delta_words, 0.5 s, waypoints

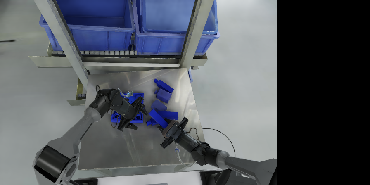R 101 775 265, -54 50 68, -69 19 -70, 30. L -11 728 272, 48 88 -6, -58 26 -77, 62. Camera 849, -2 87 49, 100 2 0

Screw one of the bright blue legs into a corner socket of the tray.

R left 25 up 6 near 12 tipaway 6 ccw 9 tipright 4 close 30 L right 7 up 24 away 9 tipaway 2 ccw 1 tipright 4
